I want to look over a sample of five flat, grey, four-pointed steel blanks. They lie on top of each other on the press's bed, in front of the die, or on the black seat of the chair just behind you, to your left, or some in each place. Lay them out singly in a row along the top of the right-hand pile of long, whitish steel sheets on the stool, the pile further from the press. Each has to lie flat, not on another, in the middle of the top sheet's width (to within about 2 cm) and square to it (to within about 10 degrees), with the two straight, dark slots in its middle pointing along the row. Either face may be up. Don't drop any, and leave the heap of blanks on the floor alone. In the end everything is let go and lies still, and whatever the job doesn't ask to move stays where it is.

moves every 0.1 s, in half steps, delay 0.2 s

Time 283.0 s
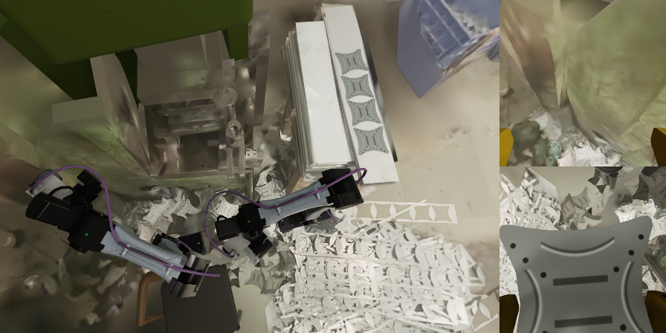C572 R502738262500596473436521574083 L371684296437551559569502572093

R569416565494582489490
R564436568498582491490
R561450571502582492490
R562466580507582493490
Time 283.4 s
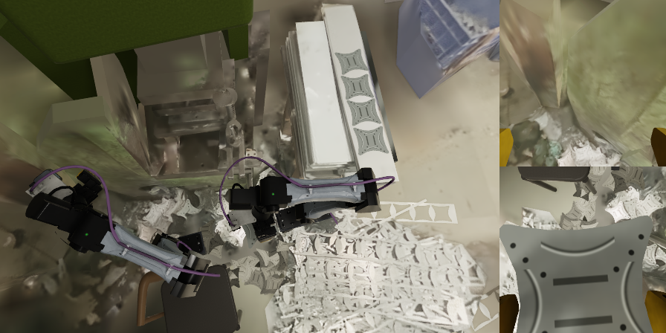C572 R506722275485595474472522594083 L371684296437551559569502572093

R561476583512582492490
R564486586516582491490
R566492587518582489490
R573496584519582485490
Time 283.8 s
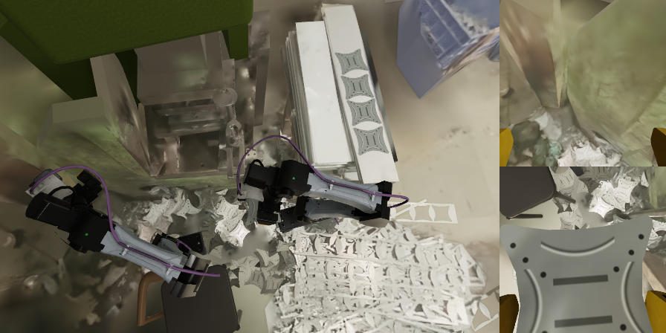C572 R511716288475596485516519597083 L371684296437551559569502572093

R579498583520582483490
R588502579518582481490
R593502574518582479490
R600502563517580477490
